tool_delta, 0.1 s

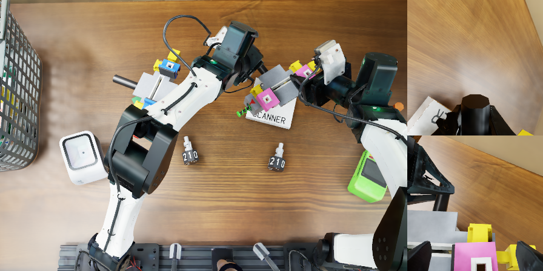R 238 741 399, -48 51 71, 82 -3 57, 73. L 123 807 469, 48 70 54, 59 -71 39, 20. Camera 906, -1 95 30, 100 1 0

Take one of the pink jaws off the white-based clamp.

R483499503499497504501 L500500500500500500494
